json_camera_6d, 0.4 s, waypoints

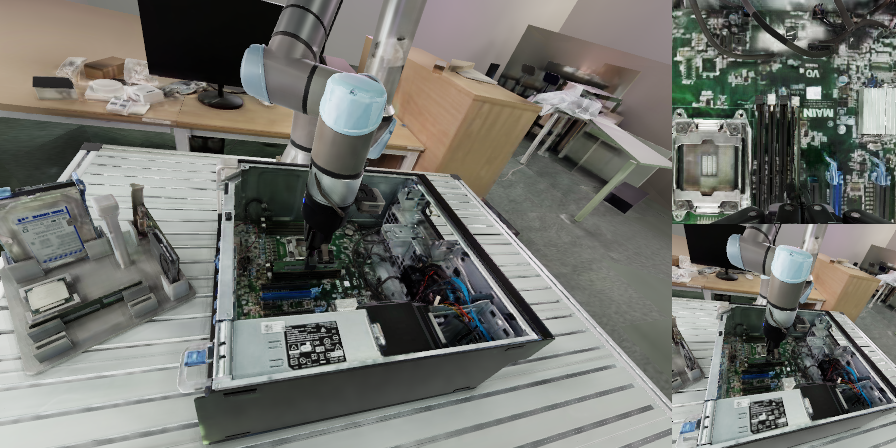R -47 72 550, -24 74 63, 23 68 -70, 2. Camera 483, 23 -74 -63
{"arm": {"position": [-0.047, 0.072, 0.550], "rotation": [0.944, 0.020, 0.330, 0.231, 0.676, -0.700], "gripper": 0.002}}

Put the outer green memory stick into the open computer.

{"arm": {"position": [-0.048, 0.075, 0.554], "rotation": [0.947, 0.027, 0.321, 0.218, 0.678, -0.702], "gripper": 0.000}}
